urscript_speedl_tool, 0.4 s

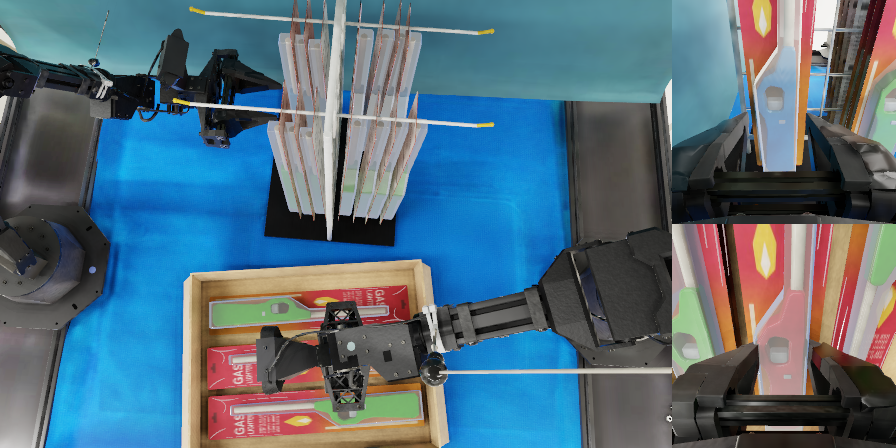R 21 873 24, 2 100 -1, -7 1 100, 36. L -96 768 412, 100 -1 -8, -8 -2 -100, 49. Camera 916, 1 96 27, 100 -1 0

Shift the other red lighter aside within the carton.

speedl(in_tool([0.001, 0.000, 0.005, 0.00, 0.00, 0.00]), a=5) # right
rq_move(255) # right
speedl(in_tool([0.001, 0.000, -0.017, 0.00, 0.00, 0.00]), a=5) # left
rq_move(74) # left
